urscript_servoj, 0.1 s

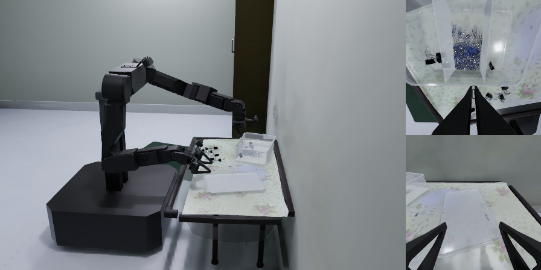R joints 5 5 -1 -106 -4 0 32, 438 -217 105, 93 1 -37, 2 -100 1, 99. L joints 63 -25 -70 62 68 21 -78, 576 198 120, 10 -3 -99, -21 -98 1, 6. Camera 598 -1754 828, -12 93 -34, 99 12 0
servoj([0.0934, 0.0795, -0.0124, -1.8474, -0.0693, -0.0035, 0.5645]) # right
rq_move(2) # right
servoj([1.0922, -0.4349, -1.2249, 1.0867, 1.1782, 0.3622, -1.3638]) # left
rq_move(241) # left

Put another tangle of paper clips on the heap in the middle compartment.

servoj([0.0970, 0.0801, -0.0132, -1.8408, -0.0707, -0.0026, 0.5544]) # right
servoj([1.1304, -0.3940, -1.2332, 0.9280, 1.1814, 0.2565, -1.3415]) # left
rq_move(251) # left
